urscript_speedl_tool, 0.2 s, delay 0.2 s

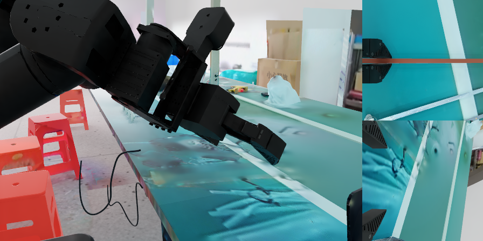R 114 186 499, 58 60 54, 67 1 -74, 108. L -243 295 1566, 15 99 1, 13 -1 -99, 10. Camera 340, 0 26 97, 100 0 0

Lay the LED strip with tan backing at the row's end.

speedl(in_tool([0.000, 0.000, 0.000, 0.00, 0.00, 0.00]), a=5) # right
rq_move(0) # right
speedl(in_tool([-0.004, -0.002, 0.018, 0.00, 0.00, 0.00]), a=5) # left
rq_move(255) # left
